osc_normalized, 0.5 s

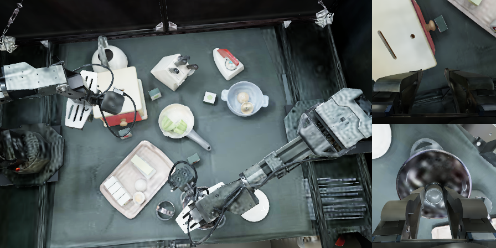R -214 -70 93, 0 -2 -100, -53 85 -2, 25. L 80 226 162, -1 0 -100, -97 25 1, 34. Camera -191 -25 909, 27 -2 -96, -9 -100 -1

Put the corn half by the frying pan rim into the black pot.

[0.002, -0.002, -0.001, 0.000, 0.000, 0.000, 1.00, 0.000, 0.000, 0.000, 0.000, 0.000, 0.000, 0.01]
